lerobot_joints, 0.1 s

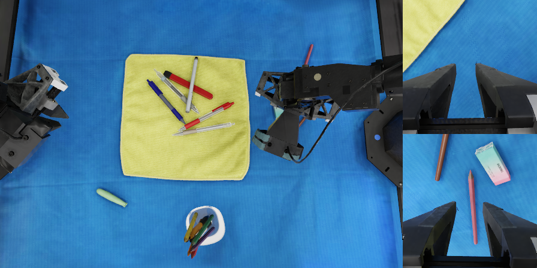R joints -5 0 34 -12 66 -67, 69 -201 83, 18 -18 -97, 39 91 -10, 24. L joints 1 -42 52 -1 58 48, 3 252 167, 0 -37 -93, -68 68 -27, 17. Camera -162 4 791, 22 -1 -98, 1 -100 2
{"right_j1.pos": -5.2, "right_j2.pos": -0.1, "right_j3.pos": 33.6, "right_j4.pos": -12.0, "right_j5.pos": 66.1, "right_j6.pos": -67.0, "right_grip.pos": 36, "left_j1.pos": 0.9, "left_j2.pos": -41.6, "left_j3.pos": 51.8, "left_j4.pos": -0.6, "left_j5.pos": 58.2, "left_j6.pos": 48.4, "left_grip.pos": 25}

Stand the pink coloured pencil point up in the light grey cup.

{"right_j1.pos": -2.4, "right_j2.pos": 1.0, "right_j3.pos": 41.4, "right_j4.pos": -26.5, "right_j5.pos": 58.6, "right_j6.pos": -56.0, "right_grip.pos": 37, "left_j1.pos": 0.9, "left_j2.pos": -41.6, "left_j3.pos": 51.8, "left_j4.pos": -0.6, "left_j5.pos": 58.2, "left_j6.pos": 48.4, "left_grip.pos": 26}
